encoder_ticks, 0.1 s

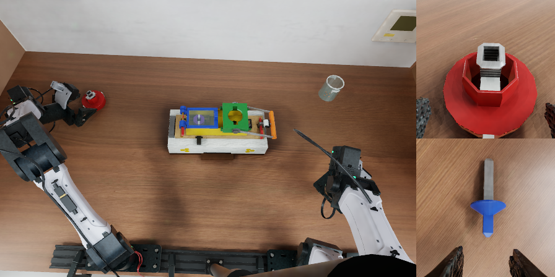R joints -13 65 31 -39 19 36, 193 -348 68, 19 -38 -91, -79 -60 8, 35. L joints 39 148 113 -37 58 70, 498 474 29, 67 -55 -50, -64 -77 0, 89. Camera -32 33 836, 45 0 -89, 3 -100 2
1898,2782,2396,1601,2259,2453,35,2494,3731,3330,1628,2709,2841,89

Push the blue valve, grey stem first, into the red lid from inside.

1898,2783,2396,1601,2256,2453,36,2491,3734,3328,1637,2707,2835,89
